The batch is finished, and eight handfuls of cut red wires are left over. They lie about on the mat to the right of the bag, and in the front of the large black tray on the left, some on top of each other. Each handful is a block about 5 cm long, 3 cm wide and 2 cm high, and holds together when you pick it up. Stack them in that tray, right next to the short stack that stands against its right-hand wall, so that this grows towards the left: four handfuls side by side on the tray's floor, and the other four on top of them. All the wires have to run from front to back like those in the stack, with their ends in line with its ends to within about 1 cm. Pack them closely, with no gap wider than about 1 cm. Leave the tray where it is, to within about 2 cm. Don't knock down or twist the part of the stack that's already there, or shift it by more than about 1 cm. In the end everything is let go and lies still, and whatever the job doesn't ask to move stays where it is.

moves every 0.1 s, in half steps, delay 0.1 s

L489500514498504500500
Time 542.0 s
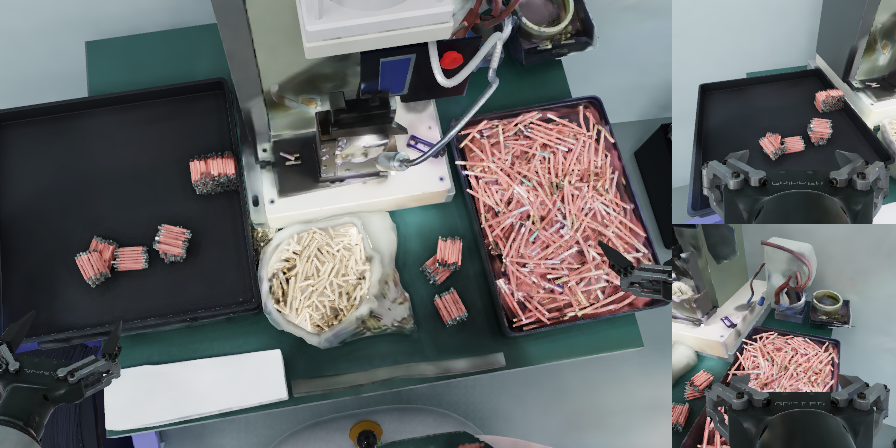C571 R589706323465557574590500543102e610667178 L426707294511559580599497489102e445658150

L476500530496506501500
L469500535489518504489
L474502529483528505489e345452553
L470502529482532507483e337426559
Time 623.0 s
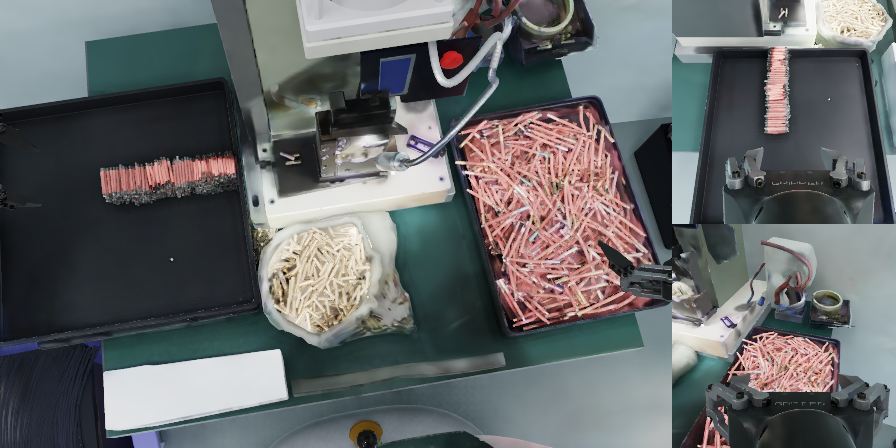C571 R589706323465557574590500543102e610667178 L410704334542591506517499401070e390588254

done
